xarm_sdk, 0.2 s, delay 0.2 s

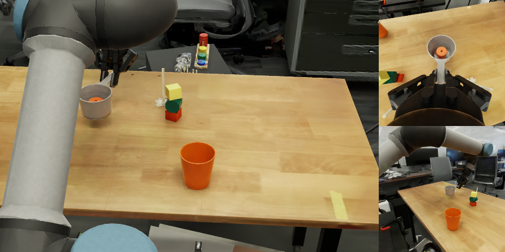R 696 194 91, -48 12 -87, 21 98 1, 18. Camera -432 -143 757, 81 9 -58, 11 -99 0
arm.set_servo_cartesian([695.9, 194.4, 91.4, 179.0, -29.6, 168.2])
arm.set_gripper_position(181)

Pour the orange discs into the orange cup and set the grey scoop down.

arm.set_servo_cartesian([679.5, 131.0, 146.2, 167.8, -18.2, 182.1])
arm.set_gripper_position(2)
